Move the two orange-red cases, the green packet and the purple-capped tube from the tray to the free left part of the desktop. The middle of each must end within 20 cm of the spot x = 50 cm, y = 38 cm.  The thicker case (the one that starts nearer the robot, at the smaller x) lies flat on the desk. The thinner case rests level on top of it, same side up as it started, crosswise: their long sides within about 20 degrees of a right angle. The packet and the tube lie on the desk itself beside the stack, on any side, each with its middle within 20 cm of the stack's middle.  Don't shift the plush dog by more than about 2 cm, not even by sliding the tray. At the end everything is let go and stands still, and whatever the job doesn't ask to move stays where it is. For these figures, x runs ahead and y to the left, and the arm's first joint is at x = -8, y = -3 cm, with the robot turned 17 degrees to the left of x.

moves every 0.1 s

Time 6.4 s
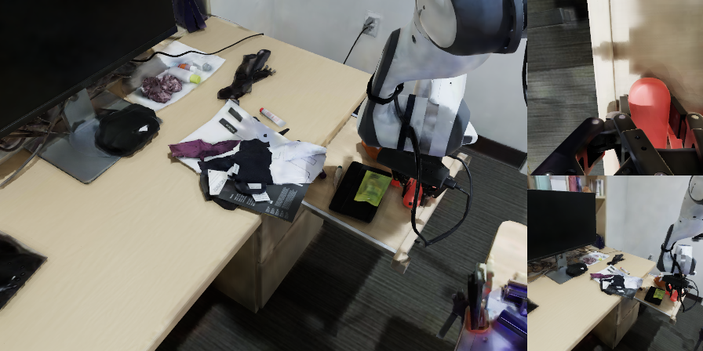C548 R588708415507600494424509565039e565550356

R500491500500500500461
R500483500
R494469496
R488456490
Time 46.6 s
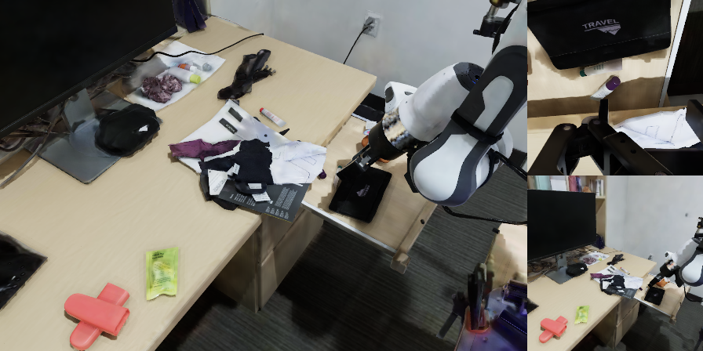C548 R549685418461587531435498424073e602540357

R506552542511494516500
R495544533511496513500
R491535526509497511500e535567515
R492522521507498507500e524545508
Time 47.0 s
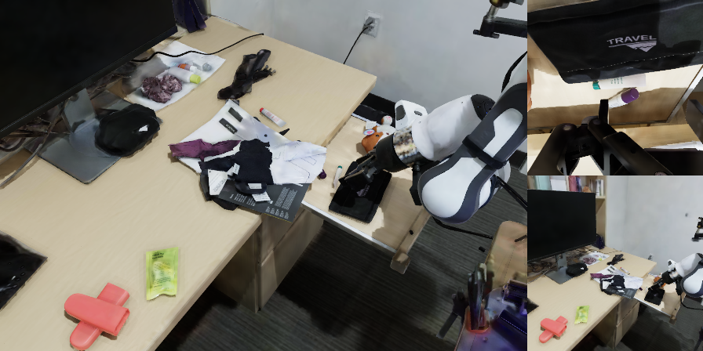C548 R550695424451580534438496421073e614558364

R495510517505499504500
R501504515504500502500
R503502512503500501500
R503501510
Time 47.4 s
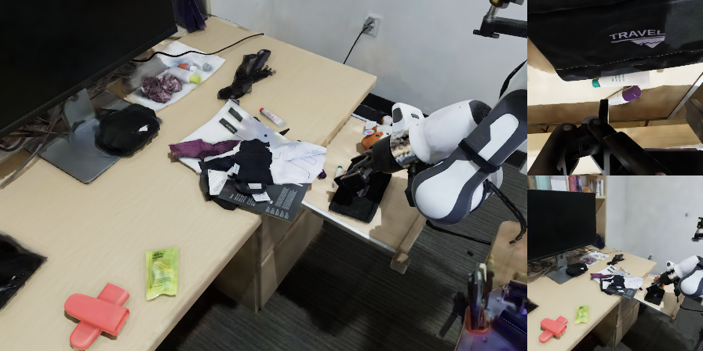C548 R548697426448577536439496421073e618563365

R504503508
R504504506
R503504503
R501503501
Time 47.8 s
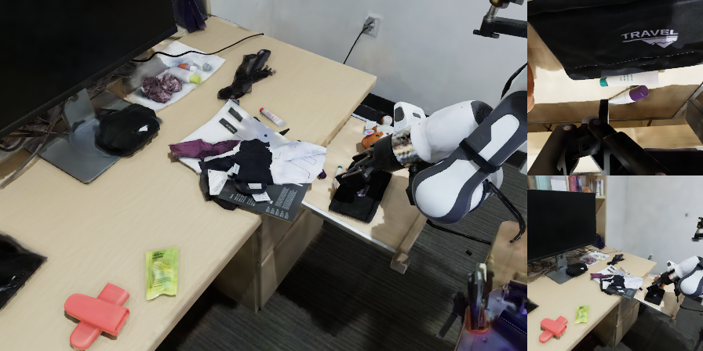C548 R549698428447577537439497421073e619564365

hold
hold
hold
hold
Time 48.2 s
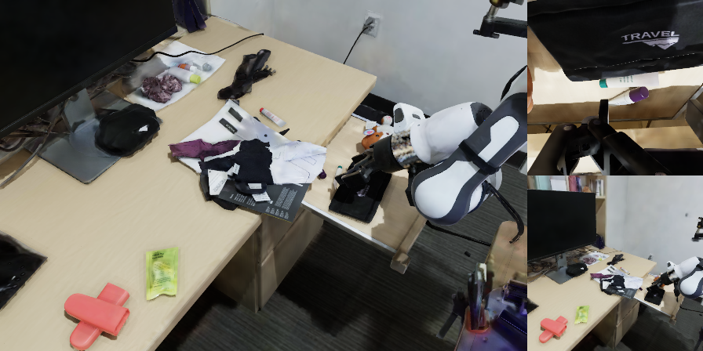C548 R549698428447576537439496421073e619565365

hold
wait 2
R496502504502499499477
R491504508504497499477
R481507516507493498480
